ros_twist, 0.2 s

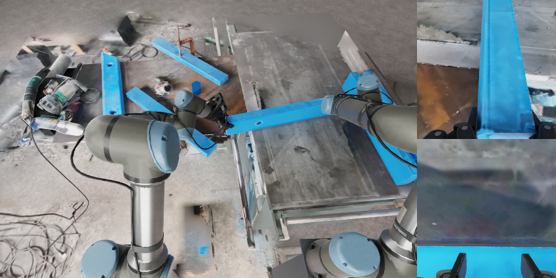R 596 -725 51, 2 -42 -91, 100 5 0, 61. L 607 -61 80, 15 -68 -72, -98 -21 -1, 50. Camera -103 47 995, 56 0 -83, -3 -100 -1

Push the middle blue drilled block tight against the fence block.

right_twist: {linear: {x: 0.003, y: -0.014, z: -0.036}, angular: {x: 0.00, y: 0.00, z: 0.00}}
right_gripper: {position: 0.061}
left_twist: {linear: {x: -0.001, y: -0.001, z: 0.001}, angular: {x: 0.00, y: 0.00, z: 0.00}}
left_gripper: {position: 0.011}
